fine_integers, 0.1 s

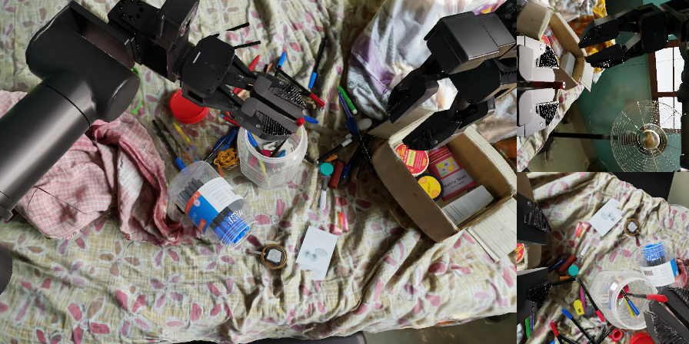R 431 -250 247, -10 36 -93, 96 29 1, 28. L 451 -83 266, -50 -83 -25, -85 53 -5, 8. Camera 212 -8 753, 32 -4 -95, -11 -99 0
43130,-24963,24742,-16794,-22609,-3339,2761,45131,-8318,26609,8830,-16774,7520,778

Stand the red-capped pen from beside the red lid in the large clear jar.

43125,-24945,24735,-16791,-22621,-3333,2834,45798,-7869,24192,8734,-15791,7875,0
